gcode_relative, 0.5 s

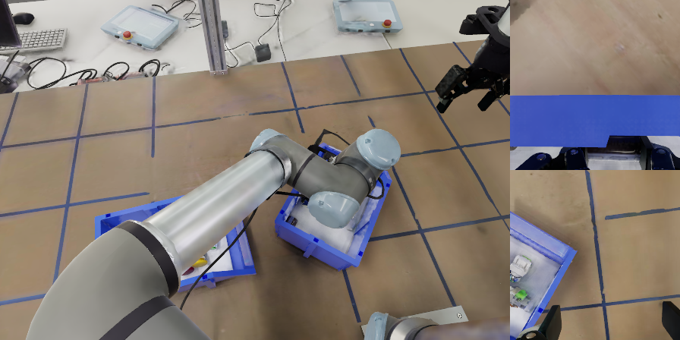R 486 -498 297, -10 2 -99, -10 -100 -1, 88. L 451 -200 44, 18 22 -96, 77 -63 0, 43. Camera 152 2 772, 48 -8 -87, -17 -99 0

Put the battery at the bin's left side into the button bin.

T2 G91 G1 X-5.1 Y-6.6 Z79.2 A0.0 B0.2 C0.0 S3.2
